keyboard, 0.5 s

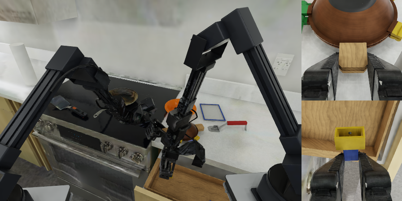R 45 595 424, -11 99 5, -23 2 -97, 17. L 69 563 604, 85 51 16, 18 0 -98, 34. Camera 596, 0 54 84, 100 0 0

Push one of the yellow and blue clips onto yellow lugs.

R> d8 r16 w8 k2 q20 l2 x17 L> x34
